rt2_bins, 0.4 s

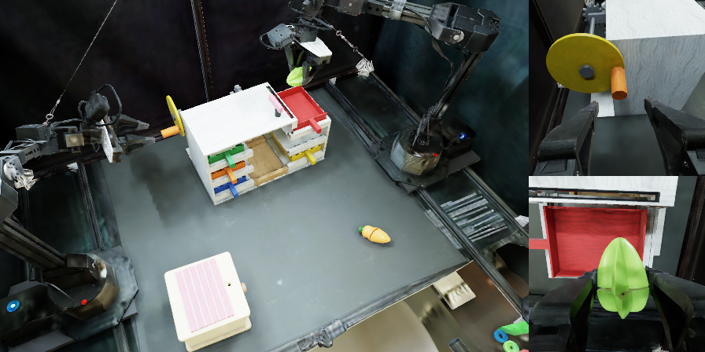R 241 -200 248, -4 24 -97, 100 8 -2, 44. L 265 219 196, 5 -94 -34, -100 -4 -1, 48. Camera -447 227 889, 54 -25 -80, -43 -90 0

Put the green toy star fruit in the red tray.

0 125 132 116 127 128 101 116 128 128 128 128 128 128 76
